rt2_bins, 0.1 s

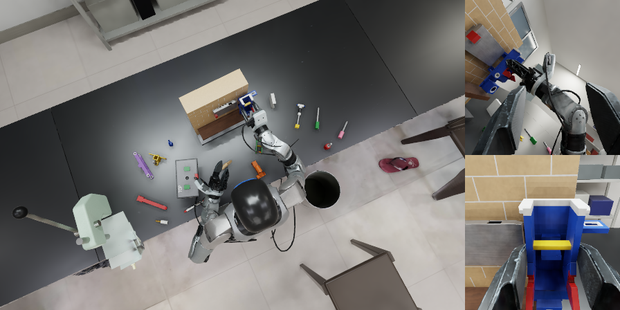R 379 -149 200, 100 7 -1, 7 -100 -1, 41. L 195 33 190, 58 -61 53, -75 -17 64, 52. Camera 17 69 1189, 20 -8 -98, -41 -91 -1

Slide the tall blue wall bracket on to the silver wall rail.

0 128 129 128 128 128 128 166 128 128 128 128 128 128 94
